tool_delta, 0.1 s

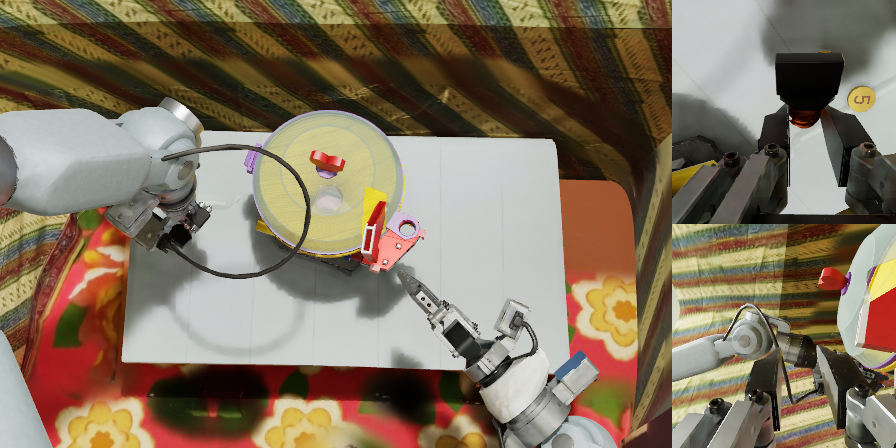R 85 1021 214, -69 -10 71, 13 96 26, 25. L -217 1225 338, -2 100 -3, -81 0 59, 20. Camera 1316, 0 96 27, 100 0 0

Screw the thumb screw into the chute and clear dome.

R488485527507486476499 L523506482497510470485
